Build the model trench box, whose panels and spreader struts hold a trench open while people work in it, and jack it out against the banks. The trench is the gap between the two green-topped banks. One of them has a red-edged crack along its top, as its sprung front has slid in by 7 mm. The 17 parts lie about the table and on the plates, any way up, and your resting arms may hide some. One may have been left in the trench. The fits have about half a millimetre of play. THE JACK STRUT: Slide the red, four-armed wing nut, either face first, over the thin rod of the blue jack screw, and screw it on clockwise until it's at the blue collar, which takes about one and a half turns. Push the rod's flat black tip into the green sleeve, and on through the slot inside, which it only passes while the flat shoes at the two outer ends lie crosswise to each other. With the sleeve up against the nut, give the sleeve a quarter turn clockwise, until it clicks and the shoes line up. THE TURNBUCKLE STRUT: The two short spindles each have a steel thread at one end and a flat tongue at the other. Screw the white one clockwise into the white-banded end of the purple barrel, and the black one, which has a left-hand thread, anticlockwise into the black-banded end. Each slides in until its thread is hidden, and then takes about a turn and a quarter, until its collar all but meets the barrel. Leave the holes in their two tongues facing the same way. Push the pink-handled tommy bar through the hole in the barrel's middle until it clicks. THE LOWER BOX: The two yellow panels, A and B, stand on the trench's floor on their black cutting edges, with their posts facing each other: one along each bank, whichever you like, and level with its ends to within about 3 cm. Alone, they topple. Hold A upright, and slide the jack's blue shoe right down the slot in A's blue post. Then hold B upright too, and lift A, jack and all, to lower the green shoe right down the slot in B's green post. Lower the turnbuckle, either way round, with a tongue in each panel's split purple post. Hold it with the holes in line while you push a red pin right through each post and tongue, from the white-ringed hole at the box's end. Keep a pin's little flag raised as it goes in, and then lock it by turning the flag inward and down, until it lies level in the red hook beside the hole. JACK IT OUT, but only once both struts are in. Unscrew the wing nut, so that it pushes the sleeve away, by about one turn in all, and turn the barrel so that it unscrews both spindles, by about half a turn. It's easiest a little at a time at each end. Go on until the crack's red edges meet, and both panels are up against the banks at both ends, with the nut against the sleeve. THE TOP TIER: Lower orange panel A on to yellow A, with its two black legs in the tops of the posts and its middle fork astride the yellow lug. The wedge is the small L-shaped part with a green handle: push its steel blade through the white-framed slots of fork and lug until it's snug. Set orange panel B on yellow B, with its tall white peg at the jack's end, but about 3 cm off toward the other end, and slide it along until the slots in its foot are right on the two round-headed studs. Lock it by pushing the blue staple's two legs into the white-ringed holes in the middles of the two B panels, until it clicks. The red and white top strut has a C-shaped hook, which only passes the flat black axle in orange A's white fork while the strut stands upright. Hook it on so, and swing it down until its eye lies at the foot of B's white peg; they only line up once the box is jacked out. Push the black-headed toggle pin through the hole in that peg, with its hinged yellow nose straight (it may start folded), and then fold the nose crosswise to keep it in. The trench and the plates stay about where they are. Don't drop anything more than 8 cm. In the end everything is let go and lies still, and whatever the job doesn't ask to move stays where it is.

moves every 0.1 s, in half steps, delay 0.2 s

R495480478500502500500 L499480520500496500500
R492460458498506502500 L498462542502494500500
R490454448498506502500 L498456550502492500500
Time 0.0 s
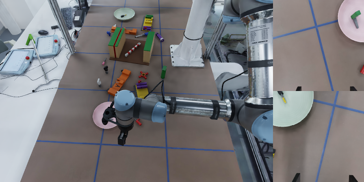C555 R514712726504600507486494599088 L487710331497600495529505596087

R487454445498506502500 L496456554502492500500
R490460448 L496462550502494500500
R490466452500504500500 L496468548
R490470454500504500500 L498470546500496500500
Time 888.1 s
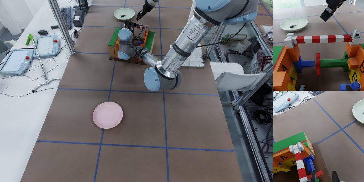C555 R503702581447583518556518581034 L492718539514565575598503480076

R480508545492524492500
R480508543492522492500
R480508543492522492500
R478508543492522492500
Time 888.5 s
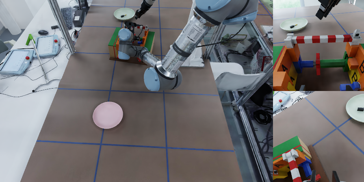C555 R501703585452585520564519575034 L492718539514565575598503480076

R478510545492522492500
R476510545492522492500
R476510547494524492500
R480508539494520494500
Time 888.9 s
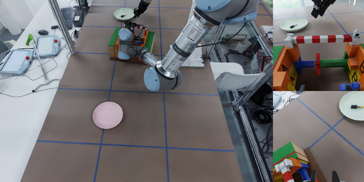C555 R499703590456587521571519568034 L492718539514565575598503480076

R480508539496520494500
R480510539496518494500
R478510541496520494500
R476510543494520494500
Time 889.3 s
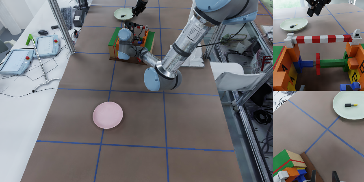C555 R496704595460589522577519561034 L492718539514565575598503480076

R476510545494522494500
R478510543494520494500
R478510543496520494500
R478512543496520494500
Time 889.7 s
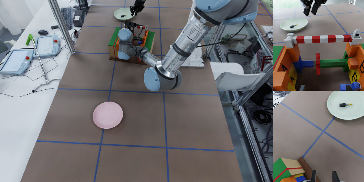C555 R494705600464591523582519554034 L492718539514565575598503480076

R476512543496520494500
R476512545496522494500
R476512545496522494500
R476512545496522494500
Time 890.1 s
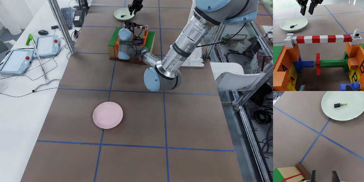C555 R491706604468592523586518547034 L492718539514565575598503480076

R476512545498520494500
R476512545498520494500
R476512545498520494500
R476512547498522494500
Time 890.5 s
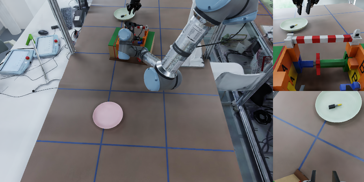C555 R488707609472593524590517540034 L492718539514565575598503480076

R476514547498522494500
R476514547498522494500
R480512537498516496500
R480512537498516496500
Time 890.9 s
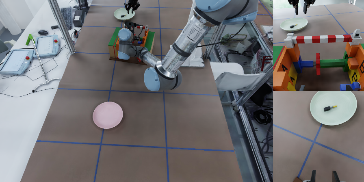C555 R485708614477594525594515531034 L492718539514565575598503480076

R480512537498516496500
R478512541498518496500
R478514543498520496500
R476514545498522494500
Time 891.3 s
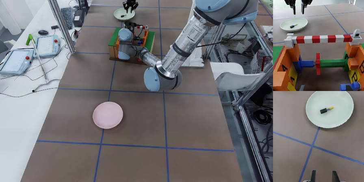C555 R483709618480595526596513525034 L492718539514565575598503480076

R476514545500522494500
R482512539500518496500
R480512537500518496500
R480512537500518496500
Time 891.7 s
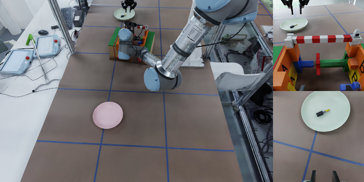C555 R480711624485595526598511516034 L492718539514565575598503480076

R478514539500518496500
R478514541500520496500
R476516543500520494500
R476516543500520494500
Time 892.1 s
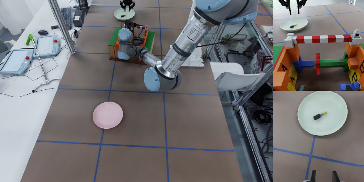C555 R478712628488595527599510509034 L492718539514565575598503480076

R480512537500516496500
R482512537500518496500
R482514537500518496500
R480514539500520496500
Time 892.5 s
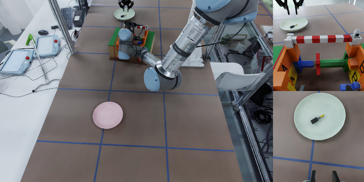C555 R475713632492596528600508501034 L492718539514565575598503480076

R478516541500520496500
R476516543502522496500
R476518543502522494500
R482514535502516496500
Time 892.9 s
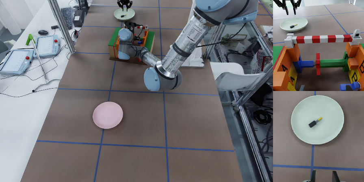C555 R473715637496596528600506493034 L492718539514565575598503480076

R482514535502518496500
R482516535502518496500
R480516537502520496500
R480518541502520496500
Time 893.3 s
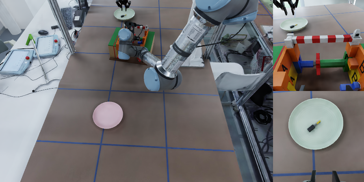C555 R470717641500596529599504486034 L492718539514565575598503480076

R478518541502522496500
R480518541502522496500
R480520541502522494500
R480520543502522494500
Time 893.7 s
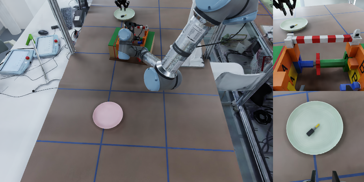C555 R468718645503596529598503479034 L492718539514565575598503480076

R480522543504522494500
R478522543504522494500
R478522543504522496500
R480520539504522496500
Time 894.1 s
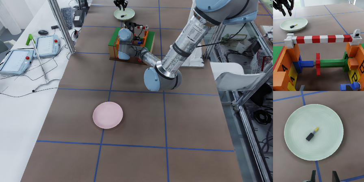C555 R466721650509595529595501469034 L492718539514565575598503480076

R482522539504522496500
R482522539504522496500
R482524539504522496500
R482524541506524494500
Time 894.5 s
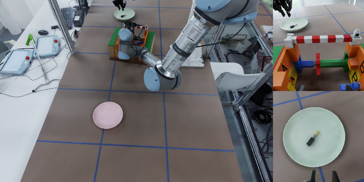C555 R463723655513595530592500461034 L492718539514565575598503480076

R482526541506524494500
R486522535504520496500
R486522535506520496500
R486524535506522496500
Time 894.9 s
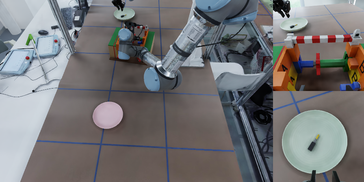C555 R461726659518594530588499452034 L492718539514565575598503480076

R486526535506524496500
R486528537506524496500
R486528535506524494500
R487522529506518496500
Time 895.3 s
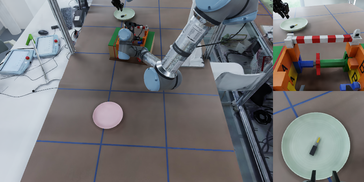C555 R460728662522593530584498446034 L492718539514565575598503480076

R489522527506518496500
R491520524506516496500
R491520524506518496500
R493520522506516496500
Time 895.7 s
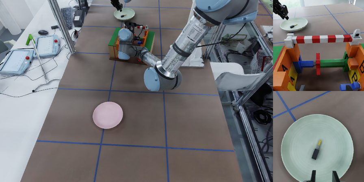C555 R458732666527591531578498438034 L492718539514565575598503480076

R493520522506516498500
R495518520504514498500
R495518518504514498500
R495516516504512498500
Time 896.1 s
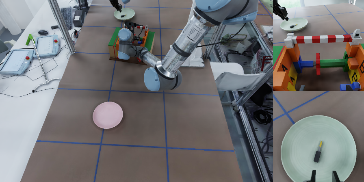C555 R457734669530590531574498433034 L492718539514565575598503480076

R495514514504512498500
R495510512504508498500
R496510510502508498500
R496510510502508498500
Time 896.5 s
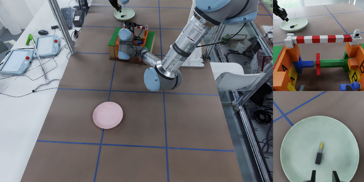C555 R456736671532590531570499429034 L492718539514565575598503480076

R498510510502508498500
R498510510502506498500
R498510510504506500500
R498508508502506500500
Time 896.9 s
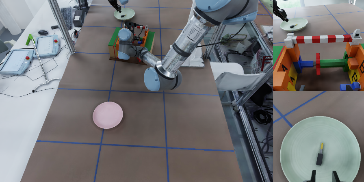C555 R456737671534589530568499427034 L492718539514565575598503480076

R498508508502506500500
R498508508
R498508506502504498500
R498508506502504498500
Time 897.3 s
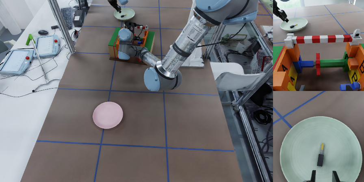C555 R456738672535589530567499425034 L492718539514565575598503480076

R498506508502506498500
R498506508502506500500
R498506508502506500500
R498506508504506500500
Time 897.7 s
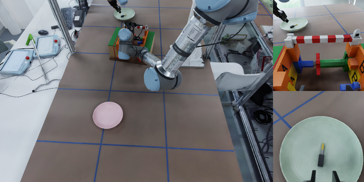C555 R456739673536588530566499424034 L492718539514565575598503480076

R498508506
R498506506
R498504504
R500504504
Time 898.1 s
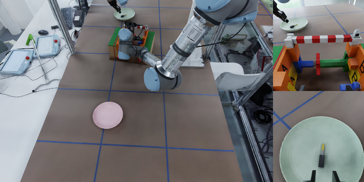C555 R456740673537588530564500423034 L492718539514565575598503480076

hold
hold
hold
hold
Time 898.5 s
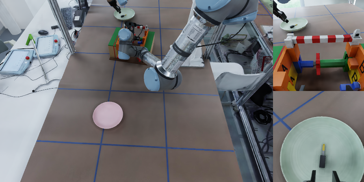C555 R456740674537588531563500422034 L492718539514565575598503480076

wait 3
R504510504500502498500
R508520508
R512530509500504498500
R513534511502506498500
R515536513502506498500
R515532513
R513530511
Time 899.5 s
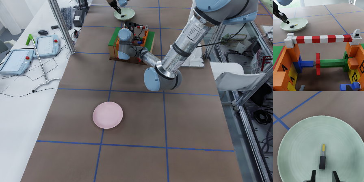C555 R456742675538587530562500422034 L492718539514565575598503480076

R513526511502504498500
R512526509
R512524509
R510522510
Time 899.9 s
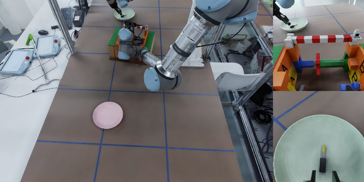C555 R458747676539587530561500421034 L492718539514565575598503480076

R510520510500504498500
R508518510
R508516508
R506514508
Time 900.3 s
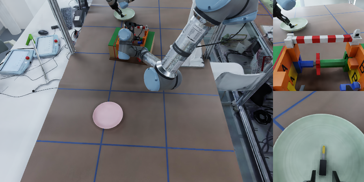C555 R459749677540586530560500420034 L492718539514565575598503480076

R506512506
R506512506
R506512506
R506510506502502500500
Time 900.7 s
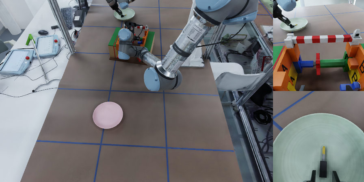C555 R460751678541586530559500419034 L492718539514565575598503480076

R506510506
R506510506
R504510506
R504508506
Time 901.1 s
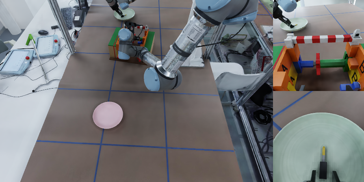C555 R460752678541586530559500419034 L492718539514565575598503480076

R504506506
R504506506
R504506506500502498500
R504508506
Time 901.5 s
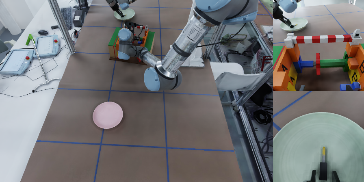C555 R461753678541586530559501419034 L492718539514565575598503480076

R504508504
R502506502
R502506500
R502506500
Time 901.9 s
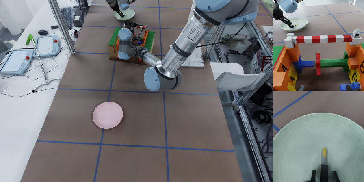C555 R461754679542586530558500419034 L492718539514565575598503480076

hold
hold
R500502500500502500466
R500500500500502500466
